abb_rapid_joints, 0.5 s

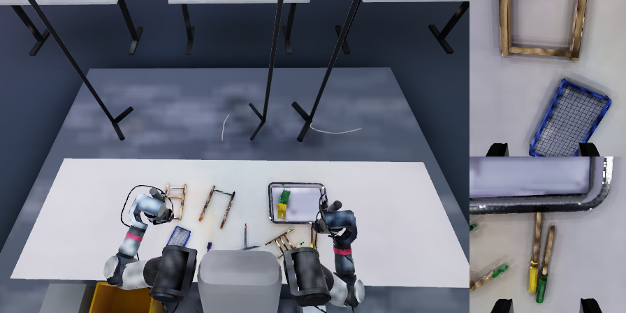R joints -6 -39 -27 -124 -44 109 -84, 238 -416 164, 10 -4 -99, -3 -100 4, 45. L joints -12 56 12 -117 56 100 68, 275 390 163, 6 1 -100, 4 -100 0, 45. Camera -103 4 1400, 53 2 -85, 2 -100 -1
T_ROB_R: MoveAbsJ [-5.6,-39.2,-26.9,-123.9,-43.8,108.7,-83.9], vmax, fine, tool0;
T_ROB_R: g_MoveTo 45.4;
T_ROB_L: MoveAbsJ [-11.8,56.4,11.9,-116.8,55.9,99.7,68.2], vmax, fine, tool0;
T_ROB_L: g_MoveTo 45.4;

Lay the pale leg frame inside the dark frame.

T_ROB_L: MoveAbsJ [-15.1,56.1,8.8,-112.2,56.0,99.4,61.1], vmax, fine, tool0;
